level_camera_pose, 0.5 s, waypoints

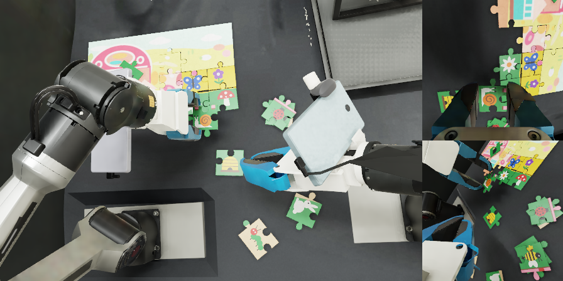R -28 595 88, -79 58 19, 56 56 62, 0. L -135 635 183, 10 98 19, 1 -19 98, 39. Camera 703, -16 96 21, 99 16 0
R493649272421558519556556562000 L466659296510598519501481598039

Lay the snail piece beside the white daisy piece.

R468659278436576510555536575000 L446665307499599515497485599035
